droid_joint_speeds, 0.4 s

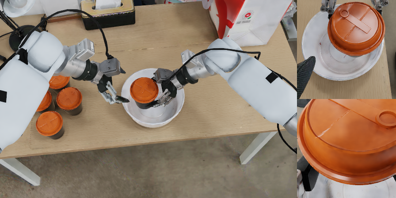R joints 29 58 -64 61 56 -15 -62, 606 7 156, 0 77 -64, 100 0 0, 68. L joints -57 -61 101 -61 -78 10 68, 611 62 228, 2 -64 -76, -100 -2 -1, 97. Camera 175 54 1004, 44 -6 -89, -13 -99 0

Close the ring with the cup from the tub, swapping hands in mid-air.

[0.00, 0.00, 0.00, 0.00, 0.00, 0.00, 0.00, 0.41, 0.11, -0.12, -0.03, -0.03, -0.04, 0.03, -0.18, 0.00]
